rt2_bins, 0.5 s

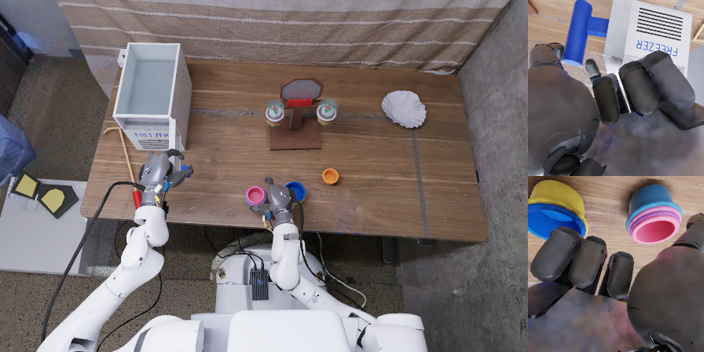R 431 49 82, 20 37 -91, -88 48 0, 92, tips -63 -111 232, -67 -222 232, -22 -142 136, 2 -144 130, 17 -149 127. L 483 285 245, 39 -43 -82, 74 68 0, 28, tips -72 151 214, -71 188 216, -40 149 120, -16 154 117, 1 158 112. Camera 50 49 1221, 38 0 -93, 2 -100 1

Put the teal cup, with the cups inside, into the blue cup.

0 129 128 127 128 128 128 0 128 128 128 128 128 128 128 128 128 128 128 128 128 128 128 117 180 128 124 125 124 181 128 128 128 128 128 128 128 128 128 128 128 128 128 128 128
